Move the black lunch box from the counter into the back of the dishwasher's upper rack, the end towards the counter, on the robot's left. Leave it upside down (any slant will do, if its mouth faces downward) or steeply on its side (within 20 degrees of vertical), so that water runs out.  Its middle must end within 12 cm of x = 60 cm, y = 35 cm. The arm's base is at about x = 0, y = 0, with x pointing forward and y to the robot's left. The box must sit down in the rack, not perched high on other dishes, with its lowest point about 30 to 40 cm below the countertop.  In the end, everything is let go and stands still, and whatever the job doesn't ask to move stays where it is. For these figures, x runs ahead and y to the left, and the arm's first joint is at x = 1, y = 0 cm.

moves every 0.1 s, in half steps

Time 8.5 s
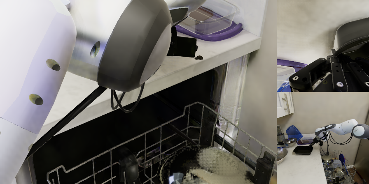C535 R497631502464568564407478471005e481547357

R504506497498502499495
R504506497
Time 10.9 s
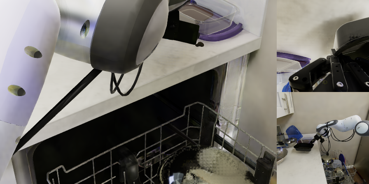C535 R499621499465570563406470481005e479540354

R501498507
R501498507
R501498507
R501498507
R508492486499504506495
R515484465496510516495
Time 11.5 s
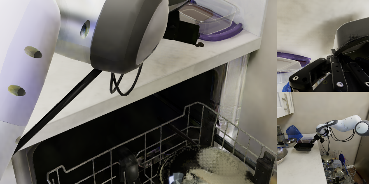C535 R500620499465569563407469481005e480540354

R525476436491516525495
R529472411485522531495
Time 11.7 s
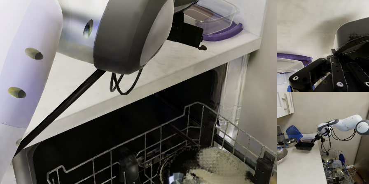C535 R502619496463567564408464485005e481539352

R522474412483520527495
R516474403479522529495
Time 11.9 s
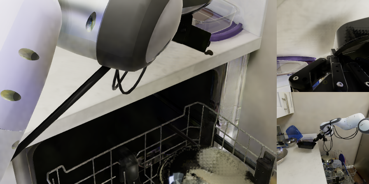C535 R506617491461566564410457490005e482536348

R511478398478524531495
R504484411480520528495
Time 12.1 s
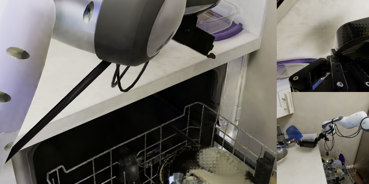C535 R507615485459566563413450496005e483532345

R510486405479522529495
R513488399477524533495
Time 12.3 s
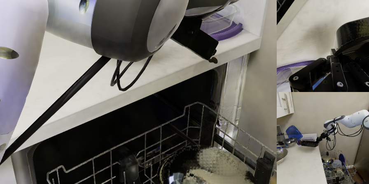C535 R509614480457565563417444502005e483529342

R510490414480522528495
R513492408479524529495
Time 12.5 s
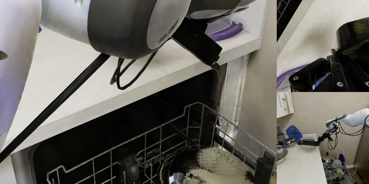C535 R511613474455564562422438508005e483527339

R514492402477526533495
R508494417480522528495
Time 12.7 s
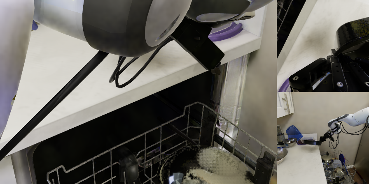C535 R512613469454563562427433514005e483525336

R512496410479524529495
R515496405477526533495
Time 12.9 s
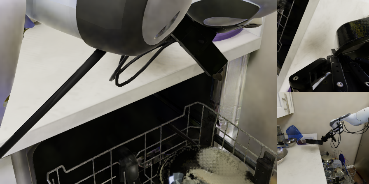C535 R513612464452562562433428520005e483523333

R509498423481520526495
R513500416479522529495
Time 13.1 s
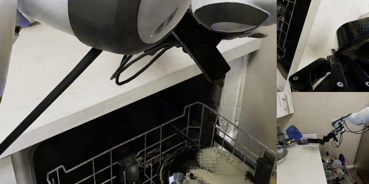C535 R515612459451561562439425525005e483521331

R513502411477526533495
R513506404474530538495
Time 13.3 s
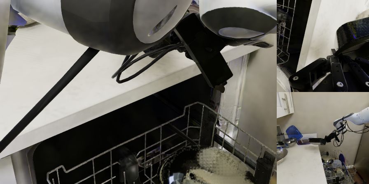C535 R516612454449559563447421532005e483520329

R516508399472532542495
R514510398471532543495
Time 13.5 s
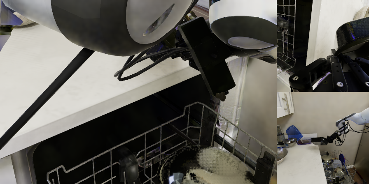C535 R518613448448558563458418539005e484519327

R512512401471532543495
R506516407471534543495
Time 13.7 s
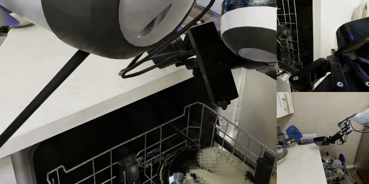C535 R520614441446555564469417546005e484518324

R503518412471534543495
R498522418473534544495
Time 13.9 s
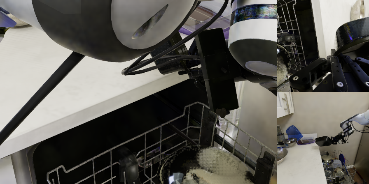C535 R521615436446553565482417553005e484517322

R496524422473532544495
R493526427473532544495
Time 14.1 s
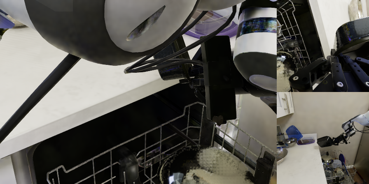C535 R521617431445551566494419558005e484517321

R492528433472532546495
R488532440472532546495
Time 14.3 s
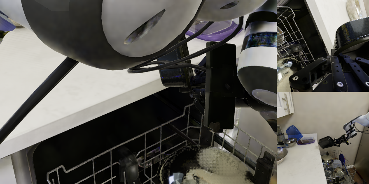C535 R521620427444548567507422562005e485517320

R485534446470532545495
R481538452470532545495
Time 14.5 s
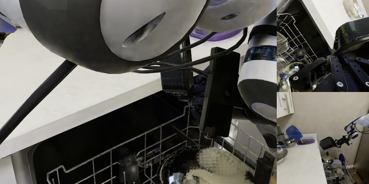C535 R521622424444547569520427565005e485517319

R476540457472532546495
R472544464472532546495
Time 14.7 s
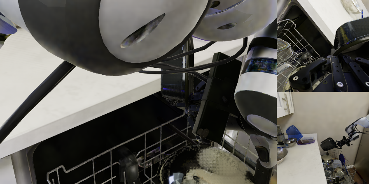C535 R519625422445545570532433567005e486517319

R471550470473532549495
R467556477471532548495
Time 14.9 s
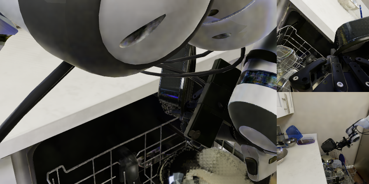C535 R517628420445542572544441568005e486517319

R465562485471532548495
R462568495471532548495
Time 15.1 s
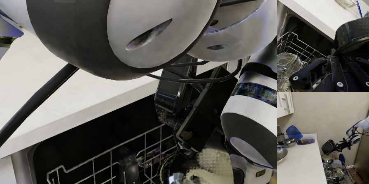C535 R514631419446539574555450567005e487518319

R460572502470532545495
R451578514470532545495
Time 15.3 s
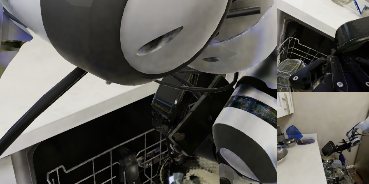C535 R512635420447537576565459564005e488519320

R443582523468532544495
R437584531468530544495
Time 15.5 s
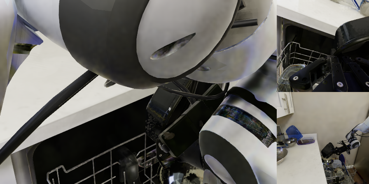C535 R508640422449535579573470561005e490521322

R434586536468528541495
R448570528472522533495
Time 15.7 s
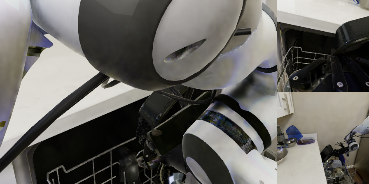C535 R503644425451534580579480557005e491523324

R448568531473520531495
R449564533475520532495
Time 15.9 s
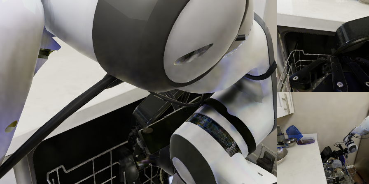C535 R500648428452534581583488554005e491525327

R449564533476520530495
R450562532477516528495
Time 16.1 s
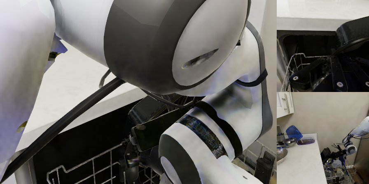C535 R496651431454533582586495550005e492526329

R455558527478514522495
R465550526480512519495
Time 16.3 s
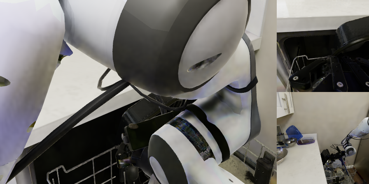C535 R493654433455533583588501548005e493528331

R474542522482510515495
R479536520483508513495
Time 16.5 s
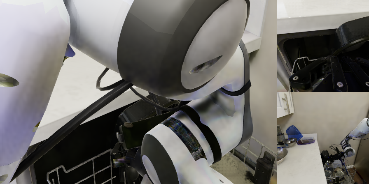C535 R491655434455533583589504546005e493529332

R484534516486506513495
R485534514486506513495
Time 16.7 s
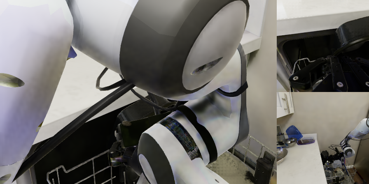C535 R490656435456533584589506545005e493530333

R486534513485504510495
R483534513485504510495
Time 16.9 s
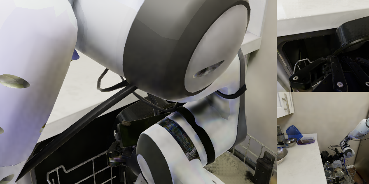C535 R489657436456532584589508544005e493531333

R483532513485504510495
R485528510486504508495
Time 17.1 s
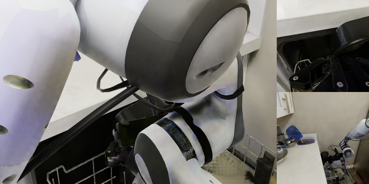C535 R488658437456532584590510543005e493531334

R490526506487502507495
R494524503488502505495
